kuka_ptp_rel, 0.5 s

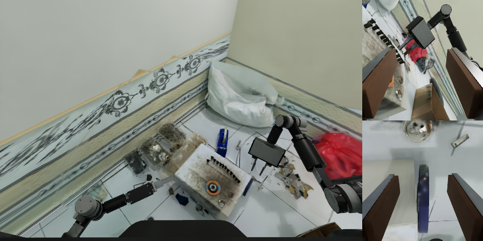R joints 137 -76 -106 -44 33 110 41, 535 -386 99, -37 19 -91, -61 -78 9, 37. L joints -67 -96 118 -109 -73 41 23, 429 51 248, 43 -90 -1, -38 -19 90, 38. Torso joints 72. Base. Camera 134 -1 941, 67 1 -75, 0 -100 -1

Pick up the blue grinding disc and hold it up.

R: PTP_REL {A1 -0.44, A2 -0.31, A3 -0.10, A4 0.46, A5 -0.16, A6 -0.99, A7 -0.06}
R: GRIP(35.9)
L: GRIP(38.5)
